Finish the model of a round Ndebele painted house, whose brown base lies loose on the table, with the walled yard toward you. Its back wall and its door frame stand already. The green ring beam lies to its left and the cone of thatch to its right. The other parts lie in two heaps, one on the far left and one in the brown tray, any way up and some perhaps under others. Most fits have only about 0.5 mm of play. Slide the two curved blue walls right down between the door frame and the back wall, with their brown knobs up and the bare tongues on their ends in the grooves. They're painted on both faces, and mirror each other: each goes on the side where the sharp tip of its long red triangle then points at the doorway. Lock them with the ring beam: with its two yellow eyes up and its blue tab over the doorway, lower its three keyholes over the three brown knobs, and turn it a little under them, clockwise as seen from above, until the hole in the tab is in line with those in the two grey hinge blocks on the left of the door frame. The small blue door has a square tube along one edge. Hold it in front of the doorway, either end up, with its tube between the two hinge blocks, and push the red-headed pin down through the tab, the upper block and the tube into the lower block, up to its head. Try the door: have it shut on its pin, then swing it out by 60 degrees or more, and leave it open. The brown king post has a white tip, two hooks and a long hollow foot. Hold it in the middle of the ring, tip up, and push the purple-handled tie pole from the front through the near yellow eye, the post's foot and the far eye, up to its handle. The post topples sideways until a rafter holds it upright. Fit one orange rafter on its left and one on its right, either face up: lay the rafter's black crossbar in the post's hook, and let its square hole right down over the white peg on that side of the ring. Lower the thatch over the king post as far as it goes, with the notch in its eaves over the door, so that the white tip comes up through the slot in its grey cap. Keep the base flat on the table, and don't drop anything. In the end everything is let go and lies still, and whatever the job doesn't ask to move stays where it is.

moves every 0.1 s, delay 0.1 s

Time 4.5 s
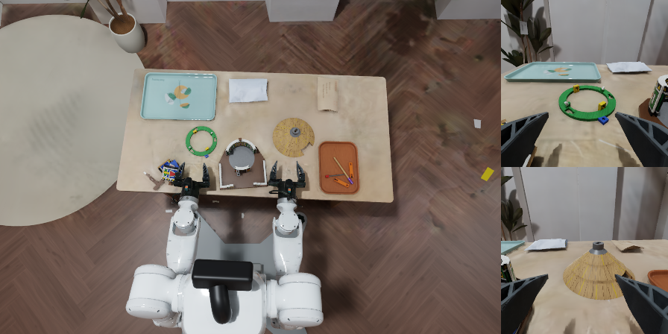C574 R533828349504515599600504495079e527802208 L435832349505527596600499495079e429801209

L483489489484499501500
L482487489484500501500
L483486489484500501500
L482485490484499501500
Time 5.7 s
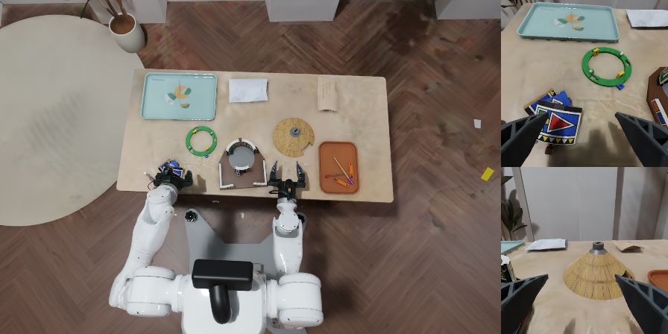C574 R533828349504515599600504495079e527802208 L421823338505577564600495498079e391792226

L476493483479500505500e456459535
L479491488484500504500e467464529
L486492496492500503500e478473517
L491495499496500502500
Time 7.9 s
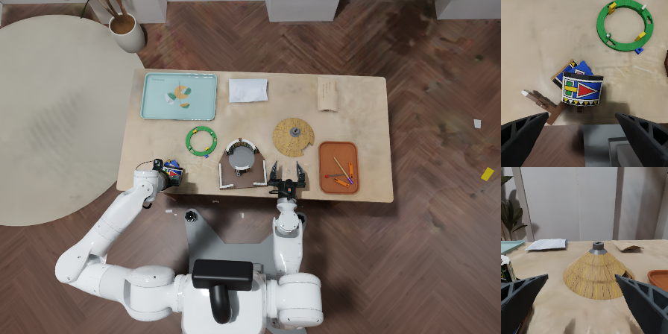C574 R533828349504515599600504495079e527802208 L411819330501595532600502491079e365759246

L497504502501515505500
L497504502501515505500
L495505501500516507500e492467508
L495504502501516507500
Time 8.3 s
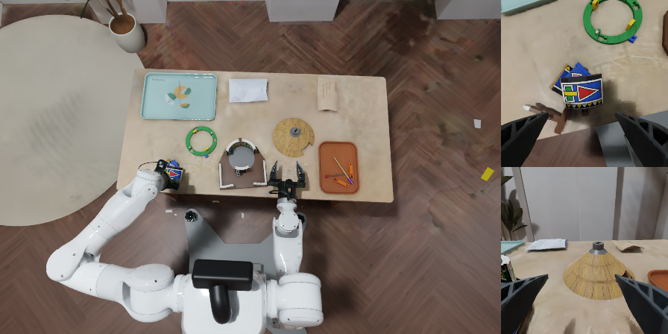C574 R533828349504515599600504495079e527802208 L410821331501594534595510469079e363751248

L496503502501516506500
L496503501501516506500
L495503502501515507500
L496504501500515506500
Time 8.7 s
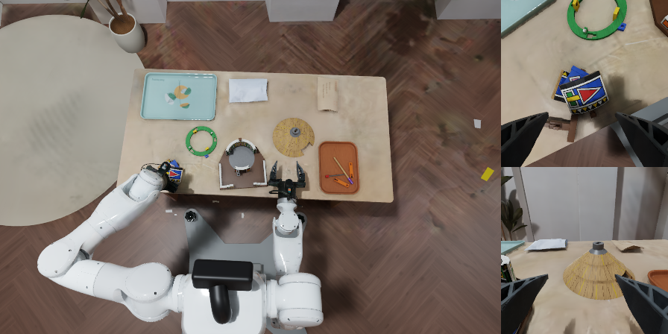C574 R533828349504515599600504495079e527802208 L409823333501593536581520446079e362743250

L497504501500516506500
L496504502501515506500
L497505502501515505500
L496505501501515505500
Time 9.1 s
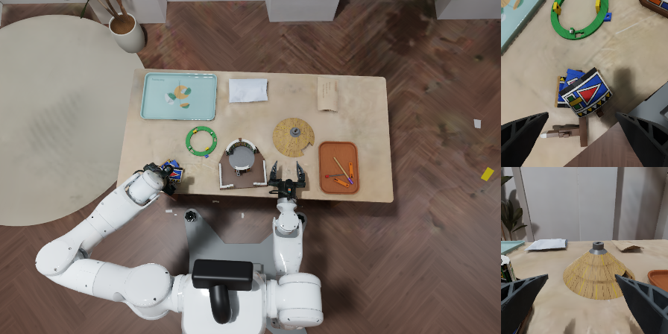C574 R533828349504515599600504495079e527802208 L408824334501593537566527430079e362741251

L496504501501515506500
L497504501501515506500
L497504502500515506500
L496505501500515506500
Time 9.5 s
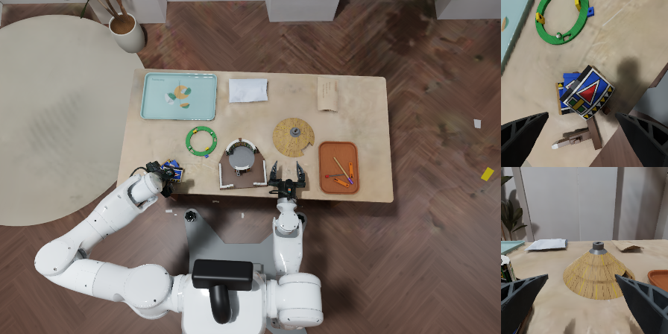C574 R533828349504515599600504495079e527802208 L407826335502592538543533416079e361740250

L497504502501515505500
L498505501501515505500
L496505502501515506500
L496505502501516506500
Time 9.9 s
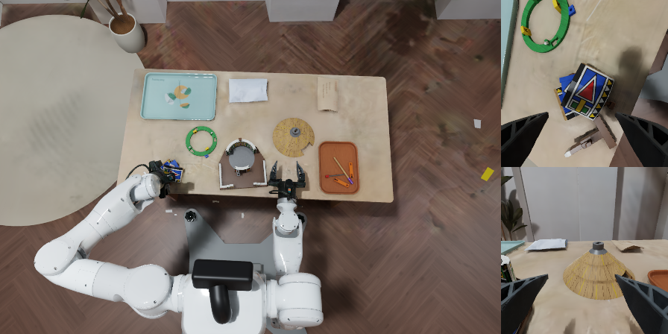C574 R533828349504515599600504495079e527802208 L406828336504592539523537410079e361739250

L496504502501515506500
L496504501501515506500
L497504502501515505500
L496504501500513505500
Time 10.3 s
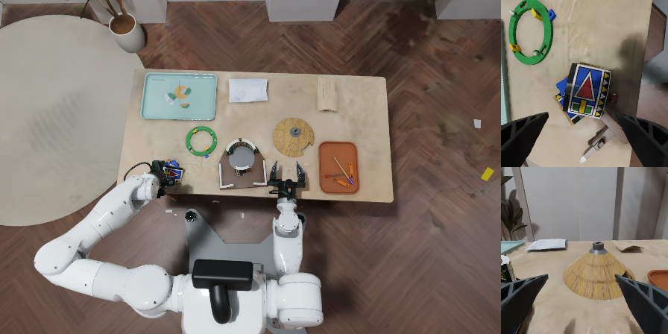C574 R533828349504515599600504495079e527802208 L405829337506591540498540409079e361739250

L496504501500511505500
L498503501500508503500
L499502501500505502500
hold
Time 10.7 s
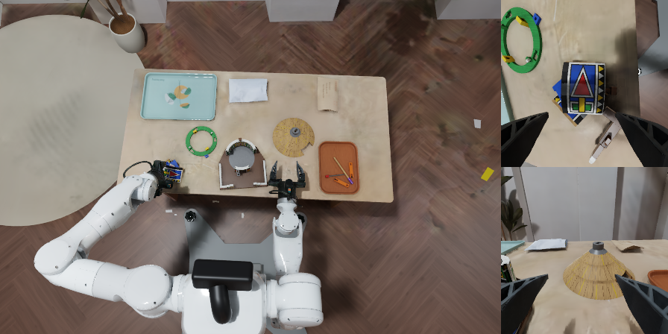C574 R533828349504515599600504495079e527802208 L404830337506592540482540410079e361739250

hold
L502501500
L502501500
L502500500
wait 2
L501502501
L501505502499500500500
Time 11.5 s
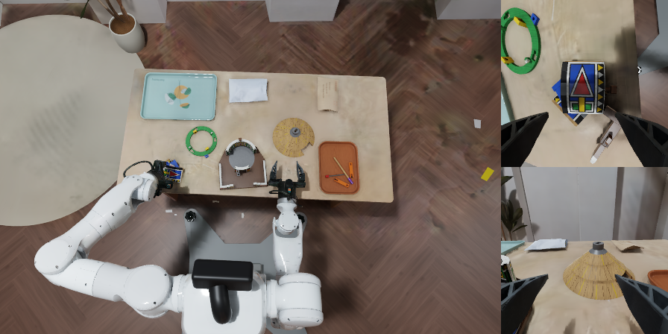C574 R533828349504515599600504495079e527802208 L404831338506592540481540410079e362740251

L501509504497500500500
L502513504496500501500
L502513504
L501512503
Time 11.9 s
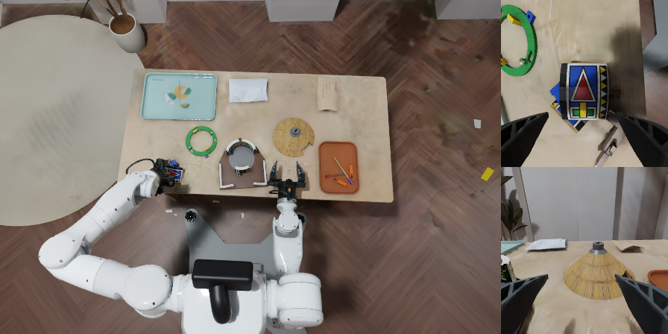C574 R533828349504515599600504495079e527802208 L405834339506593537480537409079e363741254

L499510503499499500500
L499506501
L500505501
L501507501
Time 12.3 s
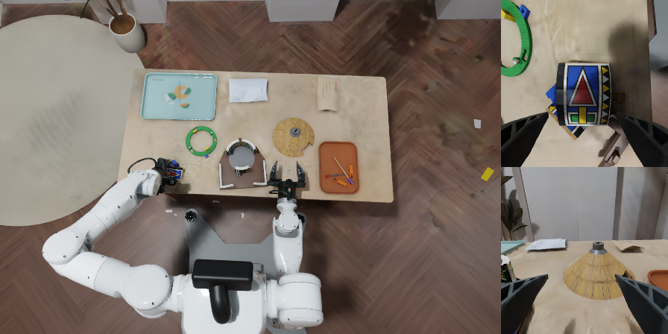C574 R533828349504515599600504495079e527802208 L405837341505593536481536409079e364743257

L501508501
L500507501
L500506501
L500504500499500500460
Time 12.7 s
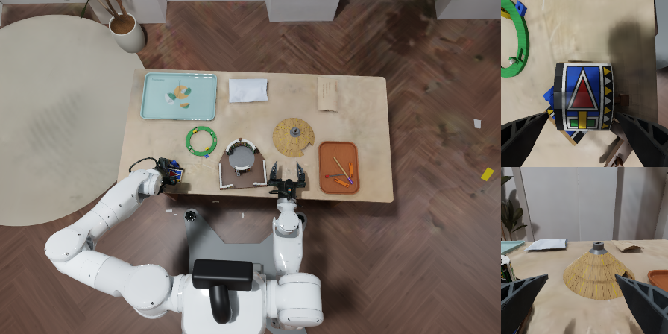C574 R533828349504515599600504495079e527802208 L405840342505593536481536409079e365743258

L500502499499500500460
L500501499500500500460
L500501499500500500460
L500501499500500500460
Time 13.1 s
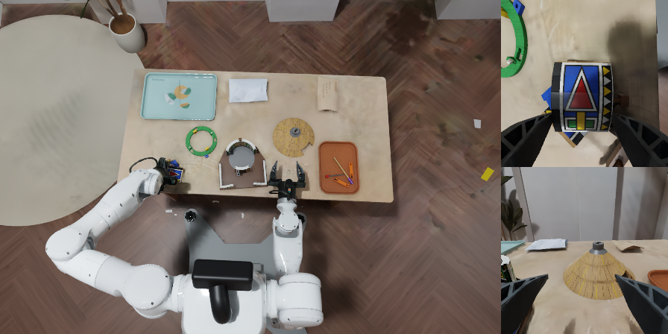C574 R533828349504515599600504495079e527802208 L405840342505593536481536409064e365744259

L500500499500500500460
hold
hold
hold
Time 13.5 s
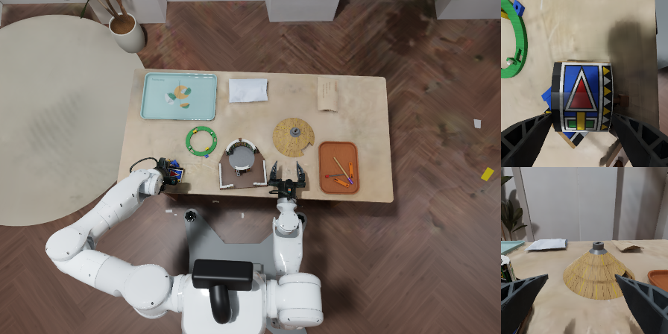C574 R533828349504515599600504495079e527802208 L405840342505593536481536409064e365744258

hold
R499499500500499500500 L499497500
R497498500500498501500 L499493500
R494495499499496502500 L501487501500499498490
R492493498499495502500 L504482503501498496490
R490490498499494502491 L510480504503496493490
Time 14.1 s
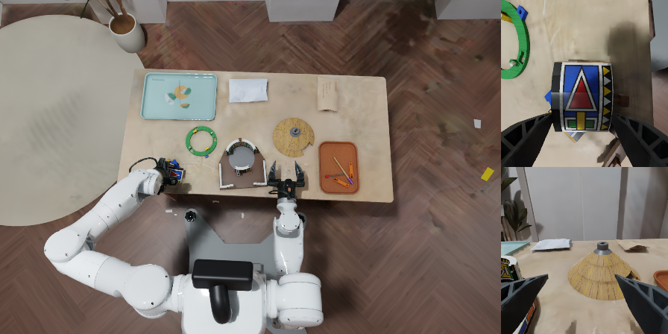C574 R531827349500515599600506499079e528802208 L406837341507594535482535408064e364743257

R488490497499492503491 L514480504503494490490
R485487497499490503490 L518482504503493488490
R485487497498490503494 L520485503504492486490
R485485498499490504491 L521487502504492485490
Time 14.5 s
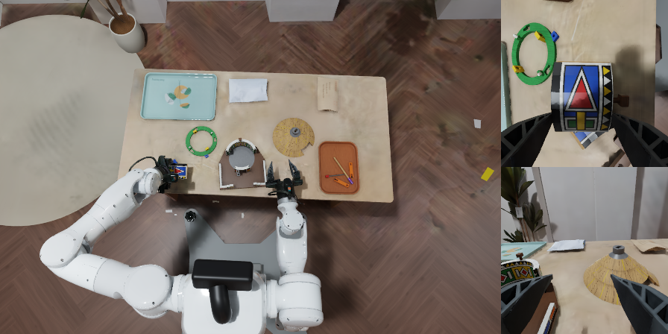C574 R525823348487517598599511512067e531802207 L414830342518590539496541409064e363741255

R485485498499490504494 L520488502504492486490
R486485498499490503492 L521487503504492486490
R485484498499490503494 L521487502503493485490
R485485498498490504491 L521487502503493485490
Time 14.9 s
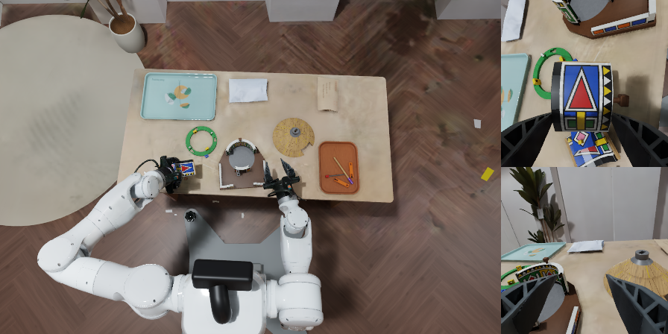C574 R518817347471519594595517526057e536802208 L423826343532582547516544412064e362741252

R485484498499490504494 L521488502504492486490
R485484498499490503492 L522488502504492486490
R485485498499490504494 L522488501503492485490
R485484499499490504492 L521487502503492485490
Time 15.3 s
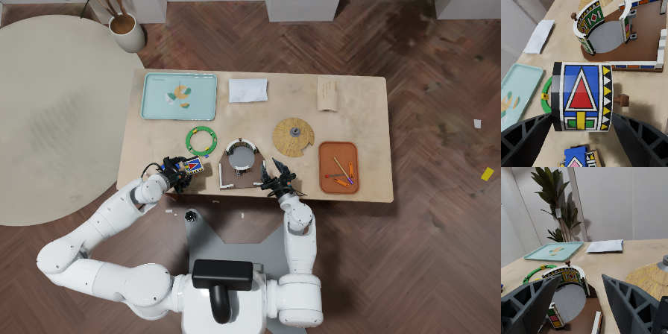C574 R510811345454519587588525541045e540802211 L434820344544570556539541418064e362742250

R485485498499490503494 L521487502503492485490
R484483498499490504491 L522487502504493485490
R484485498499490504494 L523488501504493485490
R484485498499490504492 L525488501503493485490
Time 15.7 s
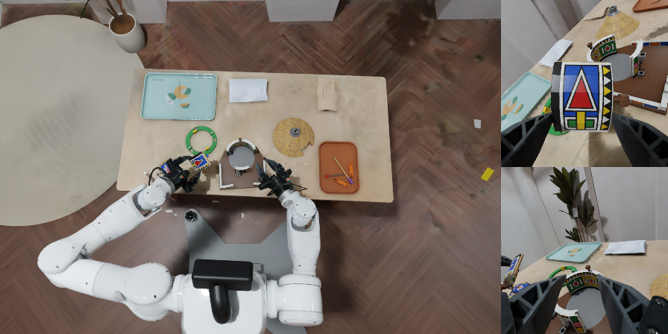C574 R505806344443518580581530551036e543802215 L441815344550558564555536424064e362743250

R484486498498490504495 L526488501503493485490
R484486498499489503494 L526487501503493485490
R484486498499489503500 L526488501503493485490
R484487498498490504500 L526487501504493484490
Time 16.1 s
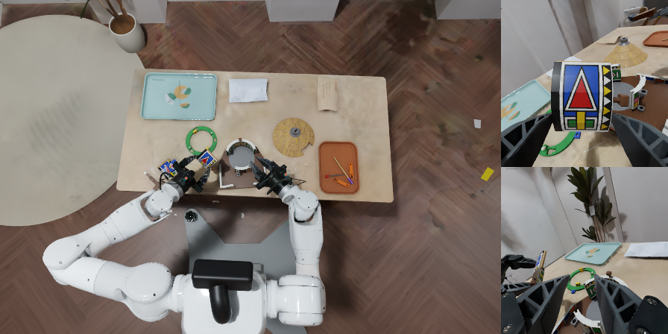C574 R497800343429516568569537563027e547802222 L451810345553542574571524434064e363747252

R483486498498490504500 L526487501503493484490
R483486497499490504500 L525488501503493485490
R484486497499490504500 L526487501504493485490e510525507
R486489498498491503500 L524489500503493485490e511525505
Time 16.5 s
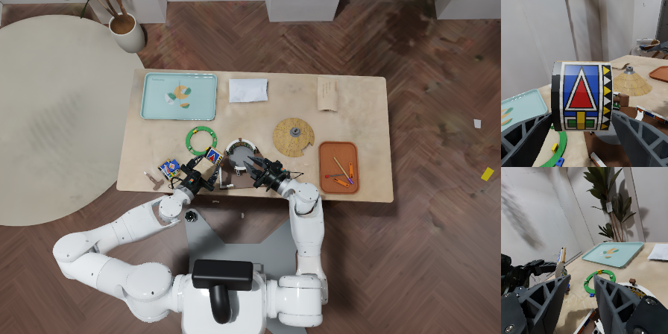C574 R491794342420513559558542570026e548802228 L459805346552528581581512443064e366753255

R489490499499493502500 L520490500502494487490
R491492499500494502500 L516492501502496490490
R495496499500497501500 L510494501501498494490
R496498500499498501500 L507496501501498496490
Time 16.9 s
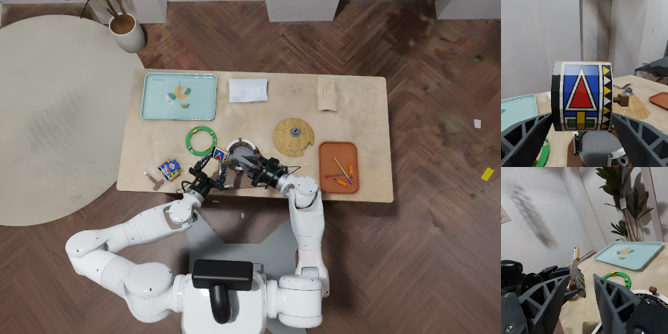C574 R487791341414510550549544575026e550801234 L467802346550518585586500450064e370761258

R496497499499497501500e507497506 L507494502502497495490
R496496499500497501500e508497506 L509494501502498495490
R497498500500498500500 L508495502501498495490
R496499499 L506495502501498496490
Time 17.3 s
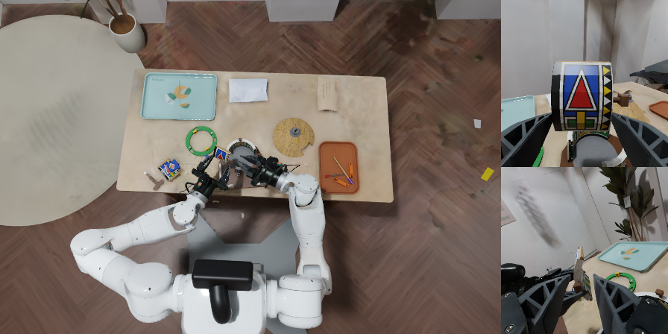C574 R485790341413510548546546576026e551801235 L469800346547513587588495453064e372764259

R496498499500498501500 L506496502501498496490
R496497499499497501500 L507495502501498495490
R498498500 L505496501501499497490
L502497501
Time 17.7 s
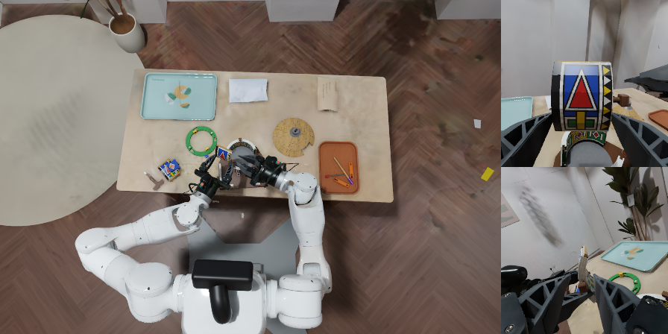C574 R484789341411509545544547577026e552801237 L471800346546510588589491455064e373766260

L500498502
L500498502
L501498502
hold
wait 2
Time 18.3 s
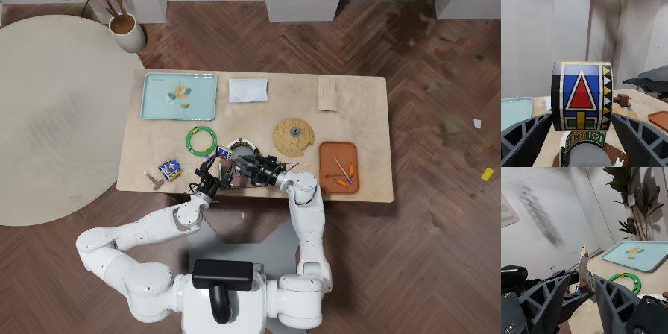C574 R484789341411509545544547577026e552801237 L471799346546510588589491455064e374766260

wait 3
R497500501501499500500
R494500503
R490500505502499500500
R489499506502499501500
R490500505
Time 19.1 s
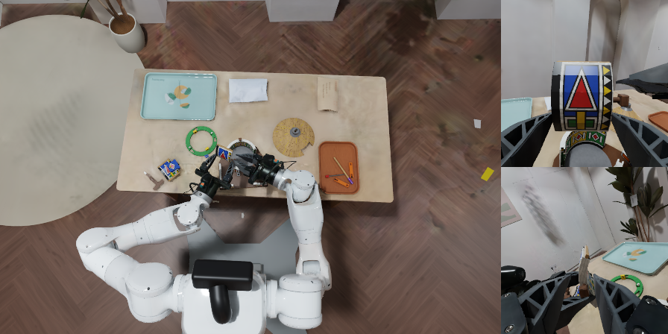C574 R481789342410508544543545578026e551800239 L471799347546510588589491455064e374766260

R492500504
R492500504501499500500e501498506
R493500504e502498507
R495501503
